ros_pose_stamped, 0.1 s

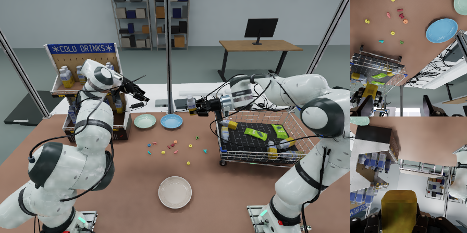R 464 -118 408, 3 97 -23, -99 -1 -15, 46. L 496 144 484, 29 -69 -67, 93 35 3, 80. Camera -361 8 996, 79 -3 -61, -4 -100 0
right_pose: {position: {x: 0.4639, y: -0.1179, z: 0.4076}, orientation: {x: -0.588, y: 0.518, z: 0.396, w: 0.479}}
right_gripper: {position: 0.0460}
left_pose: {position: {x: 0.4960, y: 0.1439, z: 0.4839}, orientation: {x: 0.524, y: 0.747, z: -0.219, w: 0.344}}
left_gripper: {position: 0.0797}

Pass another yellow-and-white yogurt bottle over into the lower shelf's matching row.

right_pose: {position: {x: 0.4729, y: -0.0529, z: 0.4069}, orientation: {x: -0.516, y: 0.509, z: 0.478, w: 0.497}}
right_gripper: {position: 0.0058}
left_pose: {position: {x: 0.4817, y: 0.0620, z: 0.4867}, orientation: {x: 0.611, y: 0.653, z: -0.307, w: 0.326}}
left_gripper: {position: 0.0796}
